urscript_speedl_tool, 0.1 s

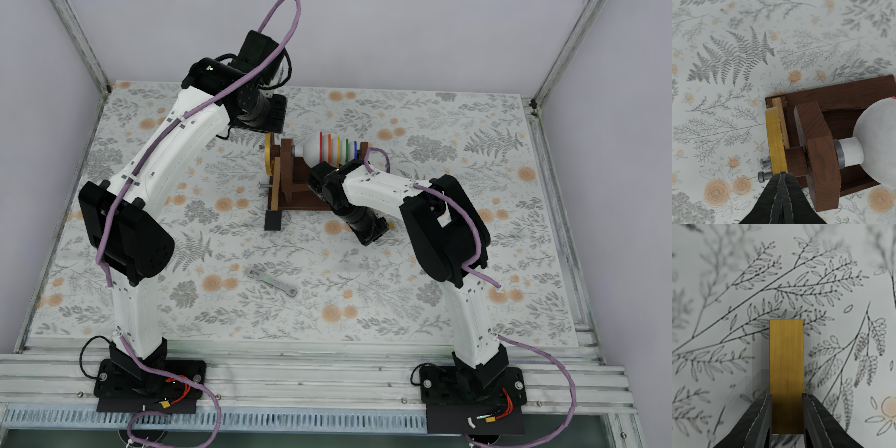R 120 939 521, 42 89 19, 48 -4 -88, 15. L -113 707 630, 9 85 53, 98 0 -18, 0. Camera 956, 3 87 49, 100 -3 0

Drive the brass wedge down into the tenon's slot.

speedl(in_tool([0.100, 0.007, -0.110, 0.04, -0.94, 0.37]), a=5) # right
rq_move(255) # right
speedl(in_tool([0.000, 0.000, 0.000, 0.00, 0.00, 0.00]), a=5) # left
rq_move(255) # left
